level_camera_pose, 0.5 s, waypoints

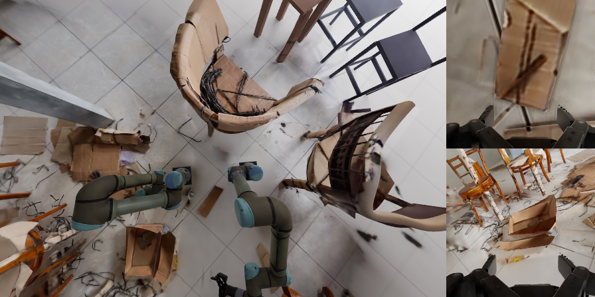R -37 801 -744, -82 54 -19, 4 38 92, 88. L -579 1299 -255, 0 100 0, -87 0 -49, 88. Camera 1323, 4 99 9, 100 -4 0
R491700064418554481504538592088 L355825186500600500413500451088

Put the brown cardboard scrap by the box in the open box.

L357830185500600500411500454088
